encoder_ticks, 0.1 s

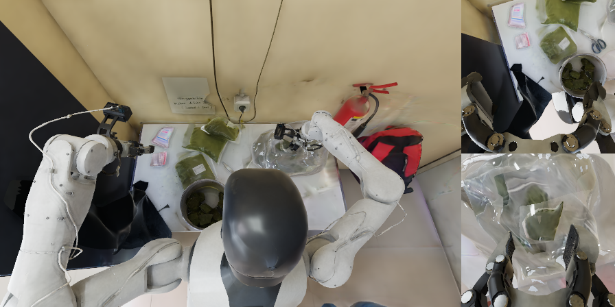R joints 32 -45 -37 -79 1 -41 51, 517 -261 171, 15 26 -95, 95 -32 6, 69. L joints 56 50 -87 -107 -55 -6 -68, 354 349 508, 53 -13 -84, -25 -97 0, 120. Camera 15 55 1183, 41 -2 -91, -2 -100 2
2414,1538,1626,1153,2057,1576,2628,69,2683,2620,1061,835,1420,1976,1277,120

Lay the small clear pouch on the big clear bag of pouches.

2489,1577,1627,1091,2112,1579,2698,69,2683,2620,1061,835,1420,1976,1277,120
